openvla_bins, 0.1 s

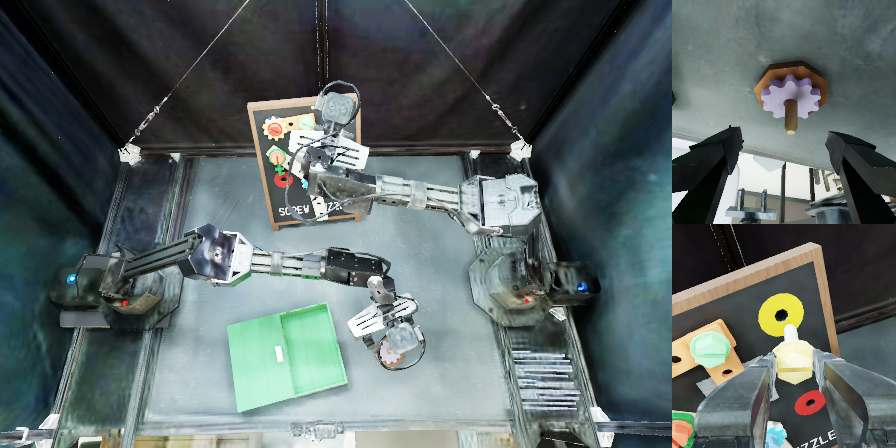R 0 -193 813, 14 -57 81, 97 26 1, 23. L 116 268 868, 19 81 56, 90 -37 22, 58. Camera 962, 0 -44 -90

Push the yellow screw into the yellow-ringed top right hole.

128 128 128 128 128 128 0 123 120 129 141 125 131 255
